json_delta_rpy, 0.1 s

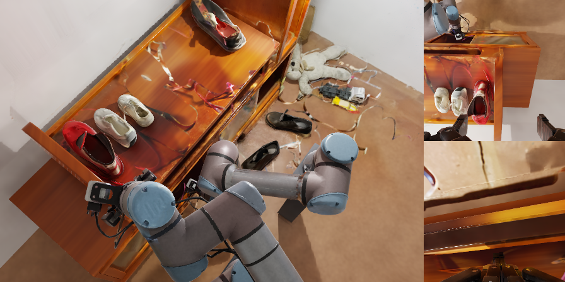R 487 -37 51, 70 -17 -69, 24 97 0, 0. L 367 311 1001, 49 -1 -87, 0 100 -1, 88. Camera 45 376 1871, 25 -33 -91, -79 -61 0

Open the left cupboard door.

{"right": {"position": {"x": -6.4, "y": 0.5, "z": 0.2}, "rotation": {"roll": 0.0, "pitch": 0.0, "yaw": -0.6}}}
